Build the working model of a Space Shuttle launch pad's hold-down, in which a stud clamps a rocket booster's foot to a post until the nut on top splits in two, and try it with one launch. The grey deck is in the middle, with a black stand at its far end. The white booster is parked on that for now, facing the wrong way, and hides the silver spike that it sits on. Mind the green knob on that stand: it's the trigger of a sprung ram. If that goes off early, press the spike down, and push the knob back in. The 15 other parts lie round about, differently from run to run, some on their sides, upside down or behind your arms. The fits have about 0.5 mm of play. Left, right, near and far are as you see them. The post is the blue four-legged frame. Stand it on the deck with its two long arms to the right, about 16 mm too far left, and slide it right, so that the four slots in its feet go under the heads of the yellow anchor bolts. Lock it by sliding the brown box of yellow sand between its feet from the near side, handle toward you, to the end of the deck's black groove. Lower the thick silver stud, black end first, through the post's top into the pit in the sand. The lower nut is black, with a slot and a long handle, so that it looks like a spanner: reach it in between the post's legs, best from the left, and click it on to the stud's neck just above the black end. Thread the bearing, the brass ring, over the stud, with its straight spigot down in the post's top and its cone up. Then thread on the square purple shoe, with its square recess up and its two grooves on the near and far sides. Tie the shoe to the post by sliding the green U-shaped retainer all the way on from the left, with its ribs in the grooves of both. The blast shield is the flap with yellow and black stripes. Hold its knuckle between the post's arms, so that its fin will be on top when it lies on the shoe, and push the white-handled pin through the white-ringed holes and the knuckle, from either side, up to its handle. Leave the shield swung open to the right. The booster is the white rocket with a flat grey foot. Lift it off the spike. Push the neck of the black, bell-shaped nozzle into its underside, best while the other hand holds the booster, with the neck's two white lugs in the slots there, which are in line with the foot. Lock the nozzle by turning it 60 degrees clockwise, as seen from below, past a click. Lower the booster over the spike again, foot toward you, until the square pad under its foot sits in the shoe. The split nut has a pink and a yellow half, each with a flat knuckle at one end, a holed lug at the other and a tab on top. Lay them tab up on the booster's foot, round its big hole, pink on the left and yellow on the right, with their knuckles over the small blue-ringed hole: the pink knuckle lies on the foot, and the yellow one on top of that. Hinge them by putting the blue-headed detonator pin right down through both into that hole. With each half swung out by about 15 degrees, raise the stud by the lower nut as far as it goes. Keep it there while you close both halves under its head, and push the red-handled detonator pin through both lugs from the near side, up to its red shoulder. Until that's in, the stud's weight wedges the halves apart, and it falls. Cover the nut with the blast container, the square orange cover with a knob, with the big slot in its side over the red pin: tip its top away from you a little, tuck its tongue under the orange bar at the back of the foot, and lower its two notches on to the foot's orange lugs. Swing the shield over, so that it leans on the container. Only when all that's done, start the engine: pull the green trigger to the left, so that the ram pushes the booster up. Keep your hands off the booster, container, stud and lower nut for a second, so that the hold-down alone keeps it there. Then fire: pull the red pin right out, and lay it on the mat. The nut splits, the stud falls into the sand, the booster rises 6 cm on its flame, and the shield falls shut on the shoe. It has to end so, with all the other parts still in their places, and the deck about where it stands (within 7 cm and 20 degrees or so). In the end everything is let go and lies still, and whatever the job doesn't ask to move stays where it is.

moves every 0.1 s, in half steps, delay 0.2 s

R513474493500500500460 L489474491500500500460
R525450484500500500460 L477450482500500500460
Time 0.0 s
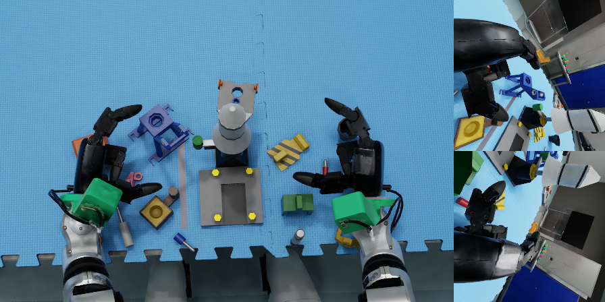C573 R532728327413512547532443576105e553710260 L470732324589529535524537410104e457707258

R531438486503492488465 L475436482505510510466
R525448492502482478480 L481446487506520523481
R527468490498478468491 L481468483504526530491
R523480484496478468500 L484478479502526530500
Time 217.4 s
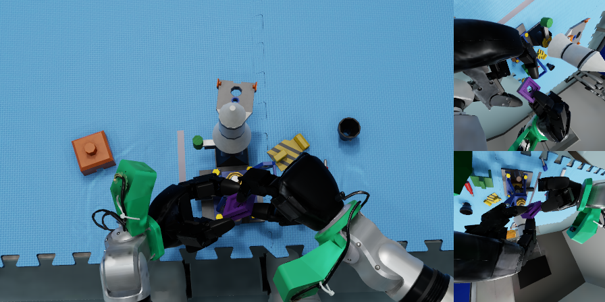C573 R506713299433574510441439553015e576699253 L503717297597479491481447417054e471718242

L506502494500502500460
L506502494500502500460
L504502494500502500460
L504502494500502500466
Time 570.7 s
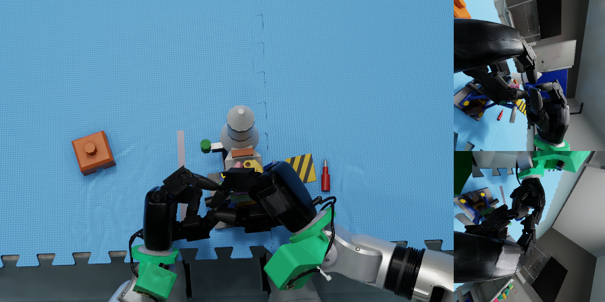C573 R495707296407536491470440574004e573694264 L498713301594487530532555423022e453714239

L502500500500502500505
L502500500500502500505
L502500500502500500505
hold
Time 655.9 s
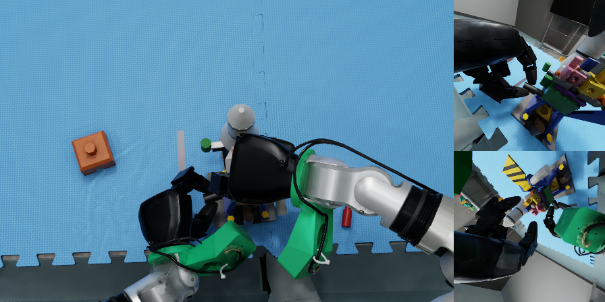C573 R507713306496595530400499490052e570678274 L492743306545578543523536410015e449709247

R496510502
R498506500
R498504498
R498504498
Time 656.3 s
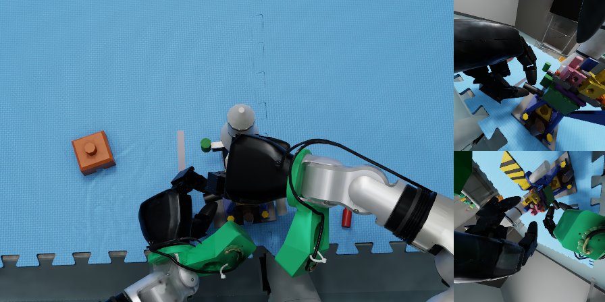C573 R506714307496595532401499488052e569679275 L492743306545578543523536410015e449709247

R498504498
R498504498
R498504498
R498504498
R498504498
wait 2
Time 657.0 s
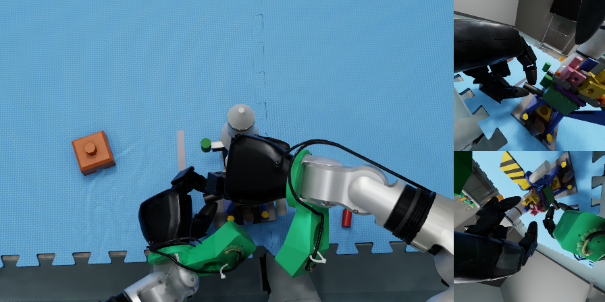C573 R506714307496594533401500488052e569679275 L492743306545578543523536410015e449709247

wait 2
R500510502
R500518506
R500516506
R501516508
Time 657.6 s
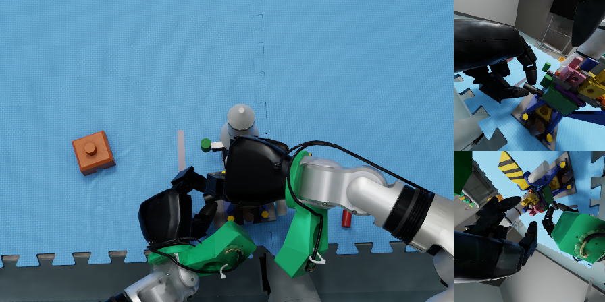C573 R505715306495594533401500487052e568679275 L492743306545578543523536410015e449709247

R502516506
R502518506
R502512504
R502512506
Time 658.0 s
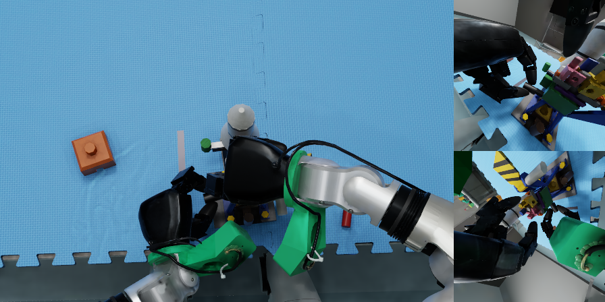C573 R505718307495594533401500487052e567681275 L492743306545578543523537410015e449709247

R500512506
R500514506
R502508504
R502504502
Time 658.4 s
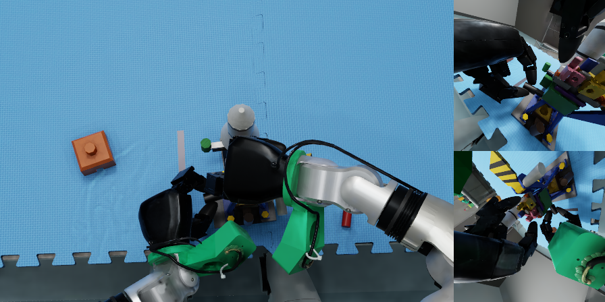C573 R505721308495594533401500487052e567682275 L492743306545578543523537410015e449709247

hold
hold
R502500500500500500495
R502502500500502500495
R502500500500500500493
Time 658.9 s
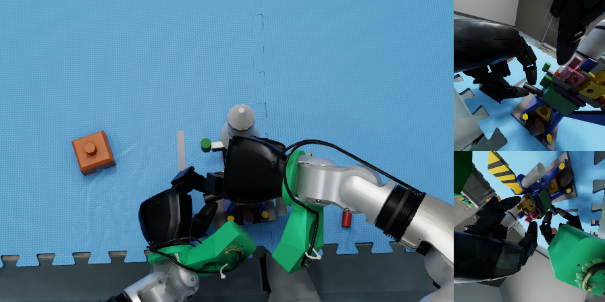C573 R505721308496594533401500487052e566682275 L492743306545578543523537410015e449709247

R500500502500500498493
R500498502500500498493
R500498502500500500493
R500496502500500500493
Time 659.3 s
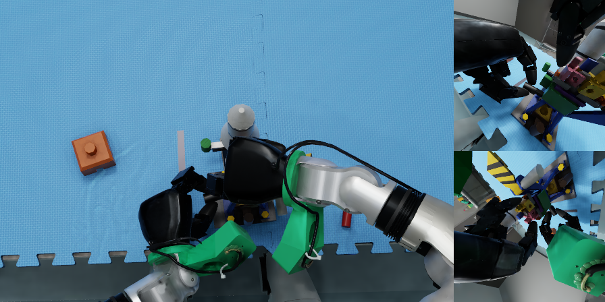C573 R505722308496594532401500487049e567682275 L492743306545578543523537410015e449709247

R500496502500500500493
R500496502500502500493
R500496504502502500493
R500494504502502500493
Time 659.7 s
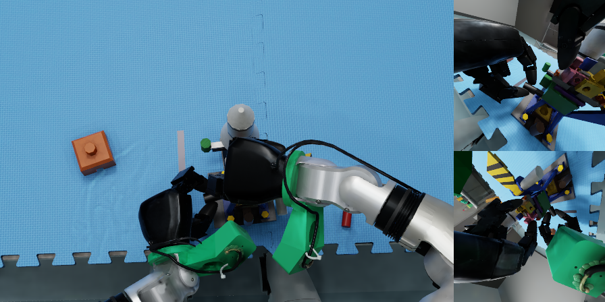C573 R505722308496595532401500487042e566682275 L492743306545578543523537410015e449709247

R500494504502502502493
R500496504502502502493
R500496506502502502493
R500496506502502500495
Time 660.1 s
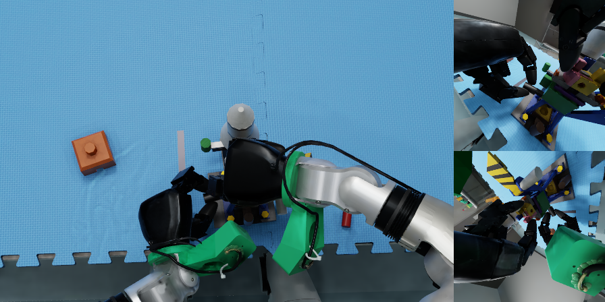C573 R505722308496595532401501487036e566682275 L492743306545578543523537410015e449709247

R500496506502502500495
R500496506502502500507
R500496506
R500496506
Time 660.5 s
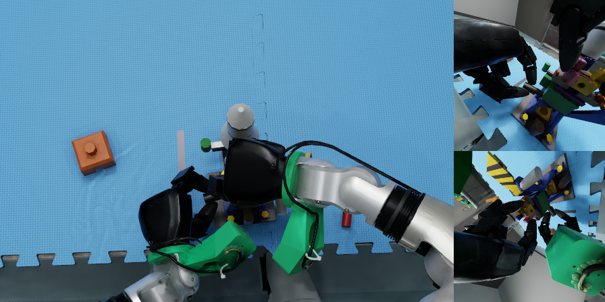C573 R505722308496595532401500487036e566682275 L492742306545578543523537410015e449709247

R500496504
R500496504
R500496504
R500496504
R500496504
R500496504
R500496504
R500496504
R500496504
R500496504
R500496504500500502519
R502496502500500502519
R500496502500500502512
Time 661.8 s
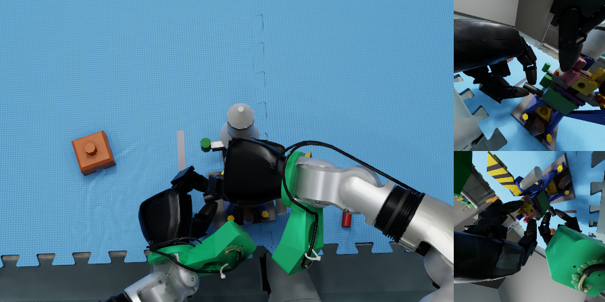C573 R505722308497595532401501487036e566682275 L492742306545578543523537410015e449709247

R499500492498496500509
R497502492498496500507
R497502492498496500506
R497502492498496500505
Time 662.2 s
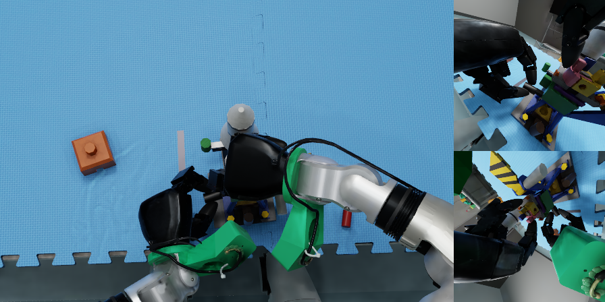C573 R506721310497594533401500489043e566682275 L492742306545578543523537410015e449709247

R499502492498498500505
R499502492498498500505
R499502492498498500505
R500502494498498500505
R500502494498498500505
R500502494498498500505
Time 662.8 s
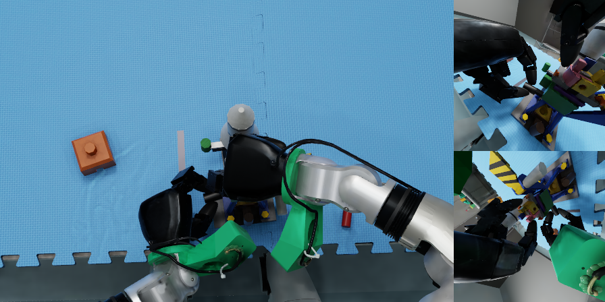C573 R505721309497594534401500489043e566682276 L492742306545578543523537410015e449709247

R500502494498498500505
R500502494498498500505
R500502494498498500505
R500504494498498500505
R500504496498498500505
R500502498498500500505
R500502498498500500505
R500502500498500502505
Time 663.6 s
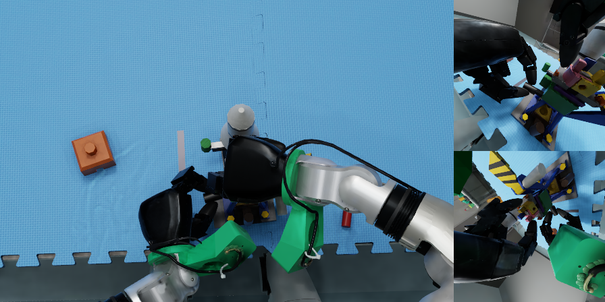C573 R505721309496594533401501488044e566682275 L492742306545578543523537410015e449709247

R500502500498500502505
R500502498500500502505
R498500498500500500505
hold
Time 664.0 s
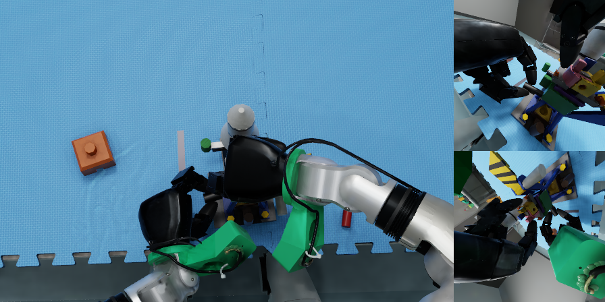C573 R506721309496594533401501487044e566682275 L492742306545578543523537410015e449709247

hold
hold
hold
R503472490500500500486
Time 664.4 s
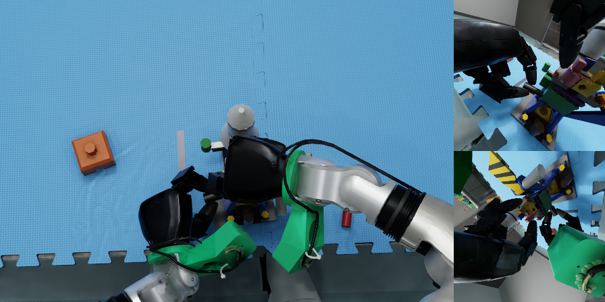C573 R505721309496594533401501487044e567682275 L492742306545578543523537410015e449709247

R505444480500500500486
R528442478496504504491
R555460486492512505495
R571476491490514505500
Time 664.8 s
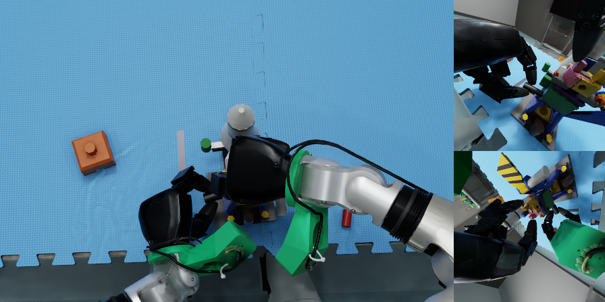C573 R507716307498594533401502488038e569680274 L492742306545578543523537410015e449709247

R573488489488514505500
R573494489488518505500
R573500489486520505500
R573508489485522507500
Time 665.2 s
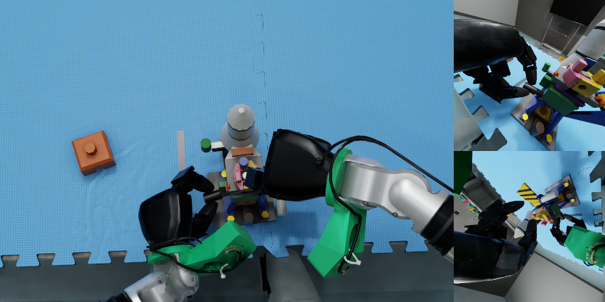C573 R520712306500596529400500499036e577675268 L492742306545578543523537410015e449709247

R573518489483526507500
R569520493485526507500
R563528493485528507500
R565538493483530507500
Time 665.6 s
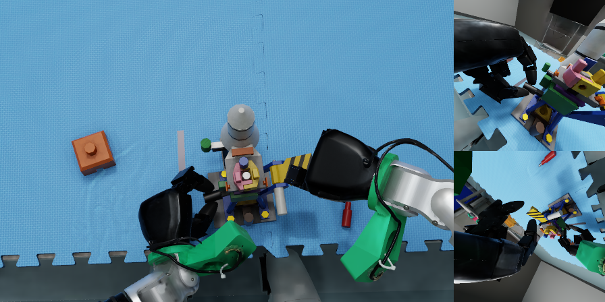C573 R534714305501598521401498514036e583672260 L492742306545578543523537410015e449709247

R553534494488526505500
R545546493486528505500
R545560489484532505500
R537554491484528503500
